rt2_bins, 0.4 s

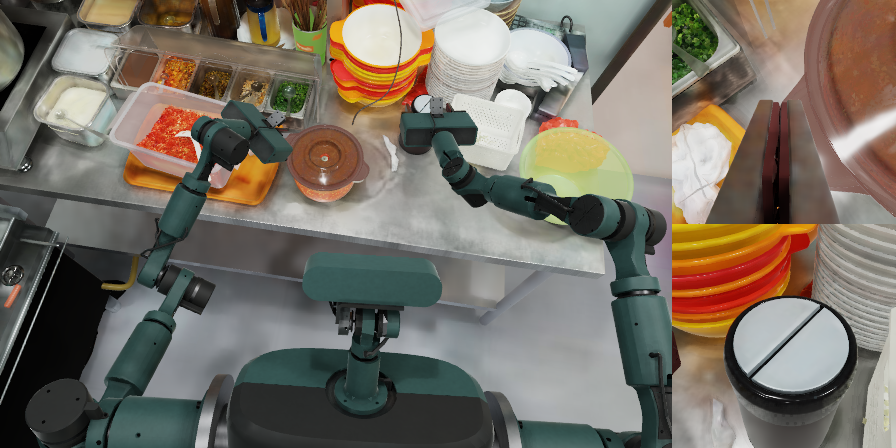R 730 -151 170, 88 8 -48, 9 -100 1, 86. L 661 185 136, 53 -41 -74, -71 -70 -11, 0. Camera -4 42 1100, 41 1 -91, 6 -100 2

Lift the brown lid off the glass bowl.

0 127 128 130 127 127 129 0 128 128 128 128 128 128 255
